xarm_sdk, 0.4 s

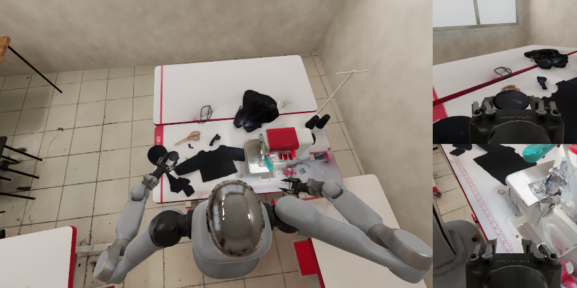R 181 -339 99, 32 57 -76, 88 -47 2, 46. L 416 282 110, 78 -57 -26, -60 -80 -7, 65. Camera -26 36 1285, 39 -2 -92, -9 -100 -2
right.set_servo_cartesian([181.1, -338.6, 98.6, 178.7, -40.7, 62.5])
right.set_gripper_position(386)
left.set_servo_cartesian([415.7, 281.7, 109.9, -164.5, -74.5, -51.8])
left.set_gripper_position(544)

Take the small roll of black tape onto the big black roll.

right.set_servo_cartesian([202.6, -402.3, 94.6, 179.7, -37.7, 59.1])
right.set_gripper_position(320)
left.set_servo_cartesian([429.0, 319.6, 108.6, -170.1, -75.2, -44.8])
left.set_gripper_position(407)
